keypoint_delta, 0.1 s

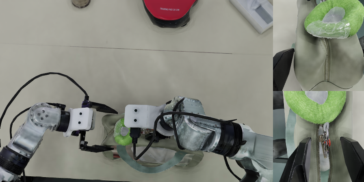R 30 782 158, -37 93 2, 6 0 100, 35. L -61 812 160, 90 43 -9, -11 1 -99, 83. Camera 953, 0 95 31, 100 0 0

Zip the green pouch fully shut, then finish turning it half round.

R498505500503500533500500464 L502502498504498538495502458
